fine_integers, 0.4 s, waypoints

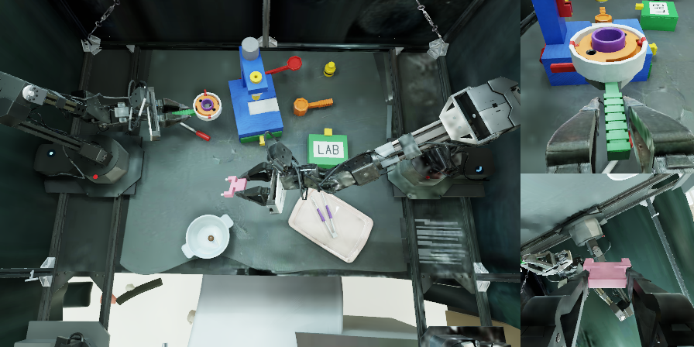R -109 59 200, 2 95 -32, -90 15 40, 38. L 128 227 105, 19 -95 -25, -98 -20 0, 16. Camera -300 20 983, 27 -1 -96, 1 -100 1
-10892,5906,19998,-11299,18169,12846,3757,12820,22712,10494,15645,-12725,12032,1588

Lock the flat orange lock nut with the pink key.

-9811,4602,15643,-11087,18410,11666,0,13463,21623,10224,15609,-12733,12052,0
